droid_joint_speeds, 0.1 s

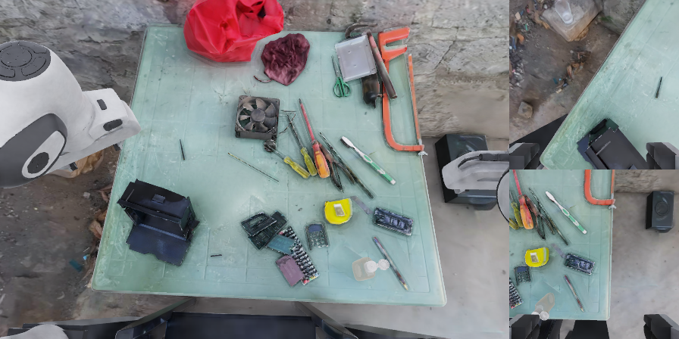R joints 1 -39 -1 -159 -1 119 44, 327 -434 316, -1 0 -100, 2 -100 0, 78. L joints 2 -17 -25 -148 0 131 -10, 389 284 263, 2 12 -99, 55 -83 -9, 78. Camera 122 -39 860, 38 1 -92, 3 -100 0

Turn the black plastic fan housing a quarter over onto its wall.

[0.00, 0.00, 0.00, 0.00, 0.00, 0.00, 0.00, 0.00, -0.08, 0.40, -0.43, 0.17, 0.25, -0.04, -1.64, 0.00]
